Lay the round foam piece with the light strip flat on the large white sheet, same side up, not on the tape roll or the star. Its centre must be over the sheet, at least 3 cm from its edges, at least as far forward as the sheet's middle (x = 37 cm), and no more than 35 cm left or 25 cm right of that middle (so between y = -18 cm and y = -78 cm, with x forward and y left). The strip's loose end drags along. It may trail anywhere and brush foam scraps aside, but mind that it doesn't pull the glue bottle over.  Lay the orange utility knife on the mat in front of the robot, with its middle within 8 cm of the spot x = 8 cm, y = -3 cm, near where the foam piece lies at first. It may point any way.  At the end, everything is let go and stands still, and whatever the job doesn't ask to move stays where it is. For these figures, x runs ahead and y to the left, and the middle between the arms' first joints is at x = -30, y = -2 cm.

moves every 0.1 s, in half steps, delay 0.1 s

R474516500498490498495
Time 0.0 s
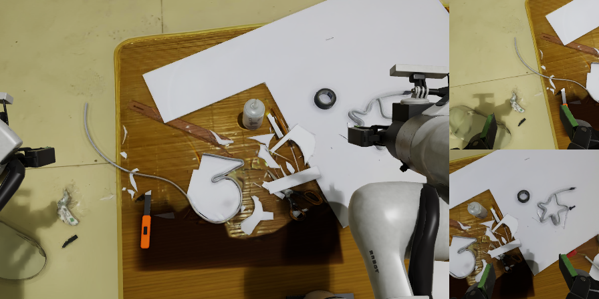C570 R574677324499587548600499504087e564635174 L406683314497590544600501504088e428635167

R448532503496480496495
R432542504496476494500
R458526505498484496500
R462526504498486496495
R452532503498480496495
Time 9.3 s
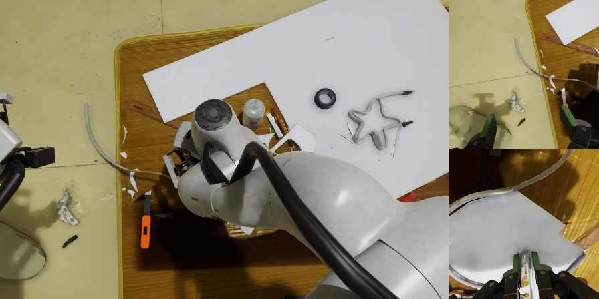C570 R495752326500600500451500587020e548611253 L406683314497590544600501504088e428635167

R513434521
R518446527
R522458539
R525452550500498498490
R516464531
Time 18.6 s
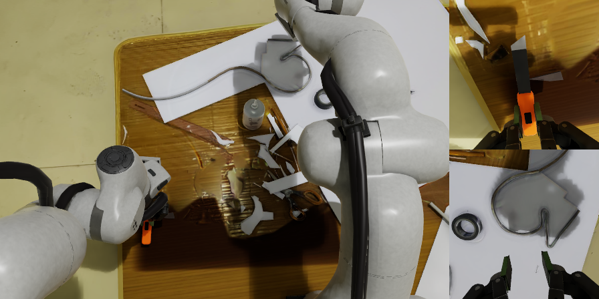C570 R560740418501600500440500580046e557644301 L450764294500599483600500501021e429609234

L548490529
L542498529
L542500535
L558500542
L558504540
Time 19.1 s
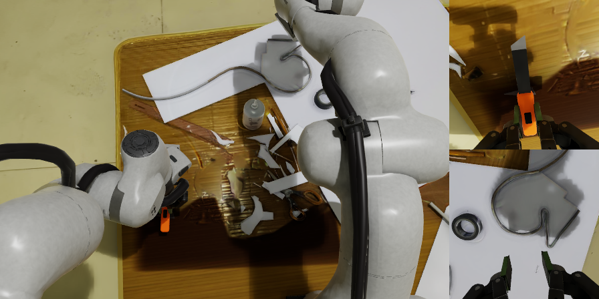C570 R560740418501600500440500580046e557644301 L463762303500599483600500501021e431610241

L554506539
L552508537
L552516537
L544520535
L540520531
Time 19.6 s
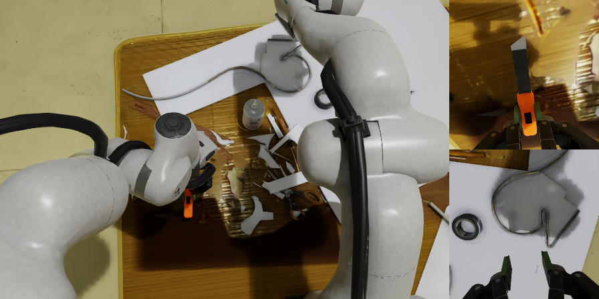C570 R560740418501600500440500580046e557644301 L476764311500599483600500501021e434614253

L525512522
L517512517
L511516513
L513520513
L511516511
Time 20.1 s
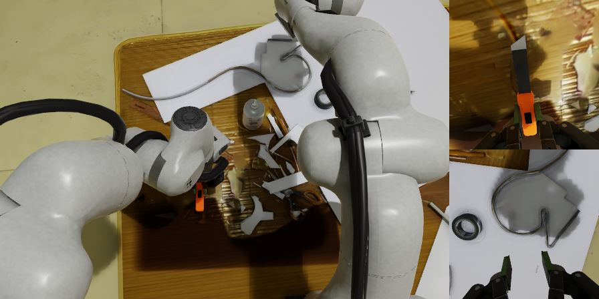C570 R560740418501600500440500580046e557644301 L484769316500598483600500501021e436618262

L507508510
L503510508
L502514506
L504516506
L504512506
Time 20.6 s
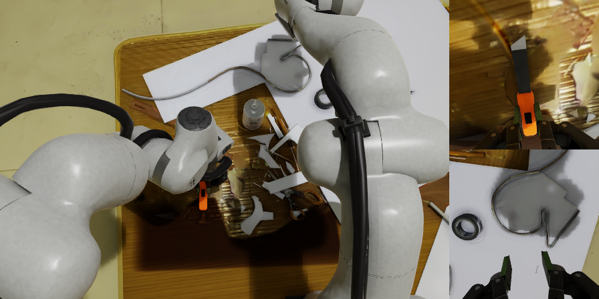C570 R560740418501600500440500580046e557644301 L486772318500598482600500501021e438620266

L502506506
L498502504
hold
hold
hold
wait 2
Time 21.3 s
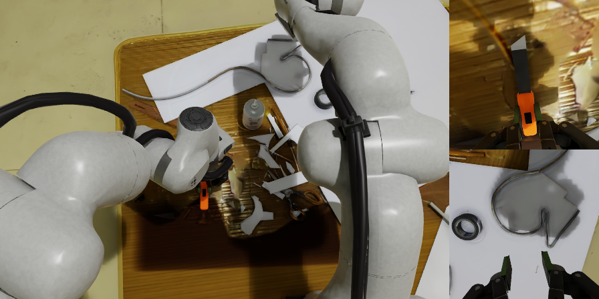C570 R560740418501600500440500580046e557644301 L486773318500598483600500501021e438621267

L500500502500500500528
L500500500500500500528
L500500500500500500528
L500500500500500500518
L498482500500500500510
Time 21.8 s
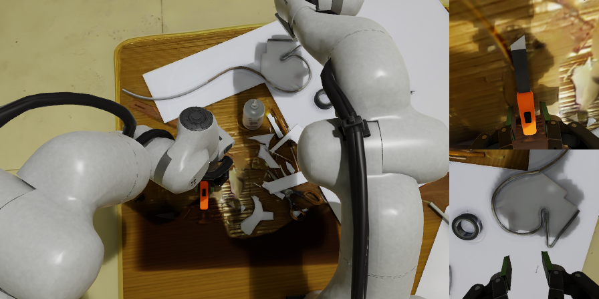C570 R560740418501600500440500580046e557644301 L486773318500599483600500501043e438621267

L498464500
L490438495
L487428491
L469418488
L457412485
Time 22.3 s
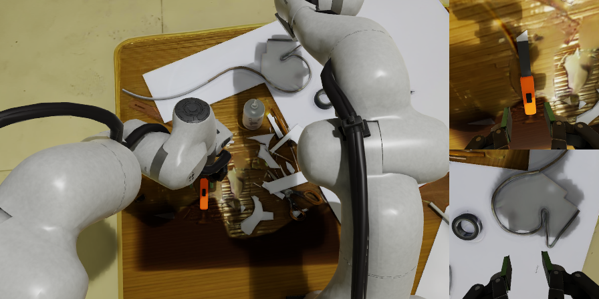C570 R560740418501600500440500580046e557644301 L484760318500599483600501501049e435616257

L447424483
L445440481
L469476486
L490494495
L506504498
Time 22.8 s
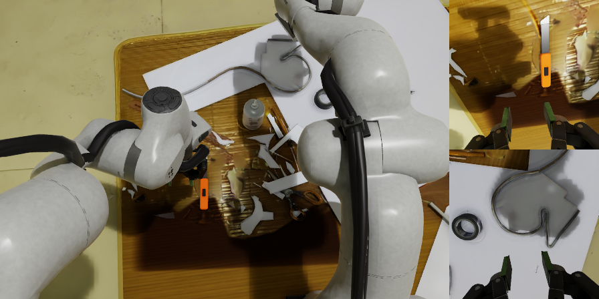C570 R560740418501600500440500580046e557644301 L473745315500599483600501501049e431610239

L504502500
hold
hold
hold
hold
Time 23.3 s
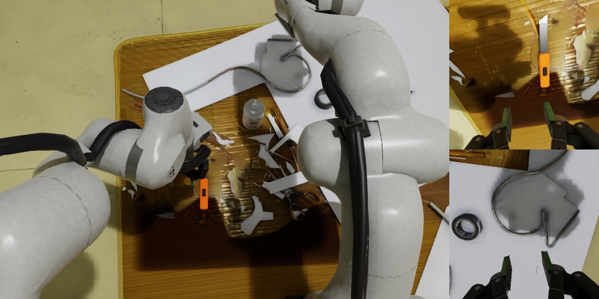C570 R560740418501600500440500580046e557644301 L474745315500599483600500501049e431610240

hold
hold
hold
hold
hold
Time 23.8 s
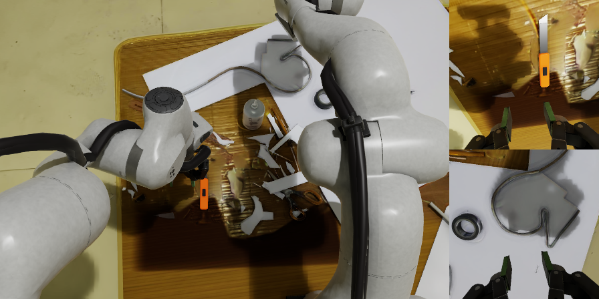C570 R560740418501600500440500580046e557644301 L474746315500599483600500501049e431610240

hold
hold
hold
hold
hold
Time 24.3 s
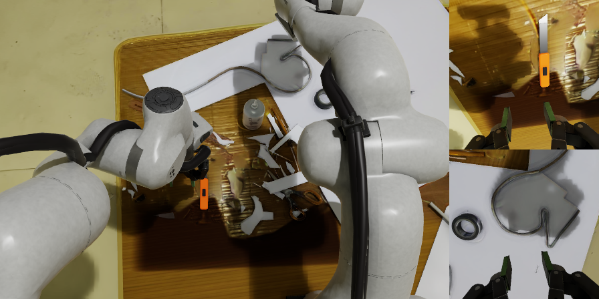C570 R560740418501600500440500580046e557644301 L474746315500599483600500501049e431610240

done
